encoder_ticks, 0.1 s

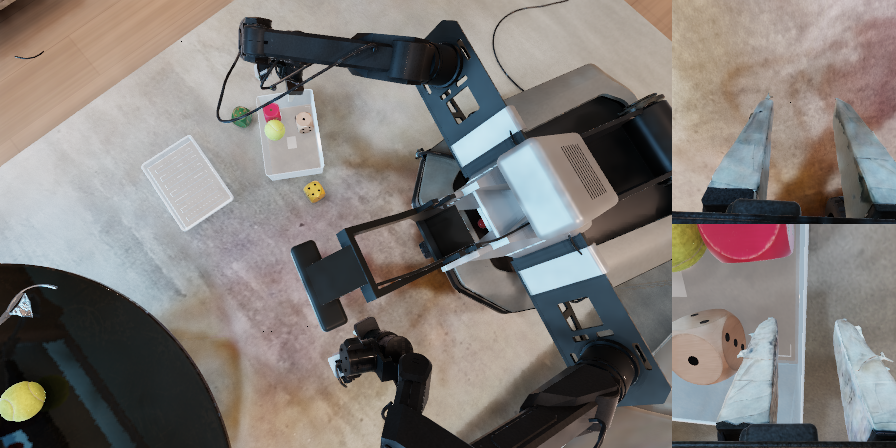R joints -46 145 -56 -58 45 -7, 182 -601 66, 28 5 -96, -25 -96 -12, 31. L joints -39 103 -41 -36 30 -17, 290 132 227, 26 -9 -96, 1 -100 10, 39. Camera 310 30 1159, -8 -18 -98, -91 41 0
1524,3700,1415,1386,2558,1973,31,1608,3215,1582,1640,2392,1856,39

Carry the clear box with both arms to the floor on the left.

1533,3708,1398,1396,2552,1975,28,1608,3215,1582,1640,2392,1856,39
